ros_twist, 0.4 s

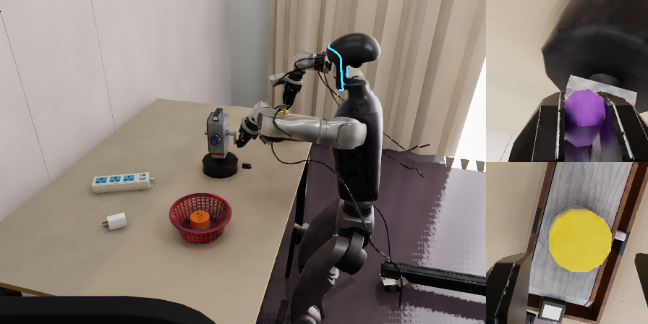R 297 -310 140, 23 12 -97, 45 -89 0, 53. L 368 -7 105, 52 -18 -84, -17 94 -31, 17. Camera -97 1120 756, 32 -80 -51, -93 -37 0

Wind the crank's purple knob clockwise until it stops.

right_twist: {linear: {x: 0.000, y: 0.000, z: 0.000}, angular: {x: 0.00, y: 0.00, z: 0.00}}
right_gripper: {position: 0.054}
left_twist: {linear: {x: -0.003, y: 0.026, z: 0.001}, angular: {x: 0.00, y: 0.00, z: 0.00}}
left_gripper: {position: 0.000}
